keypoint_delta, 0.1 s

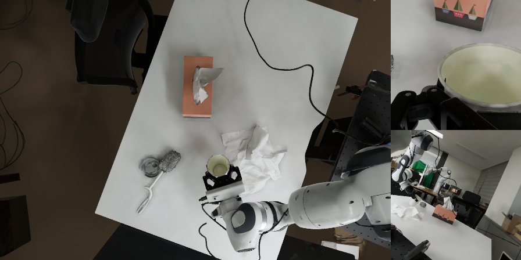R 88 1172 -71, -24 55 80, 96 0 29, 80. Camera 1269, 0 100 5, 100 0 0

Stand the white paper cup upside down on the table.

R500498502503500501494499499
